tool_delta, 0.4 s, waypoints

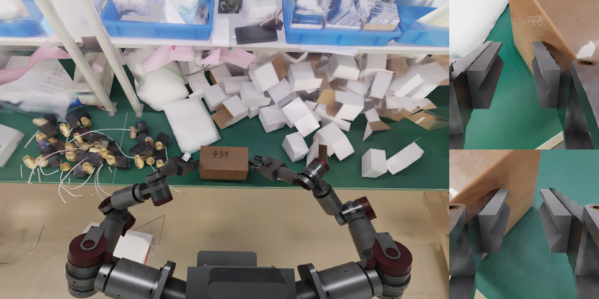R 157 1156 480, -42 72 55, 78 -1 62, 25. L -118 1155 482, 31 80 52, 85 1 -52, 24. Camera 1274, 2 91 42, 100 -2 0

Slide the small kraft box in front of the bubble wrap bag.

R503494502501500500501 L499499498500500500502
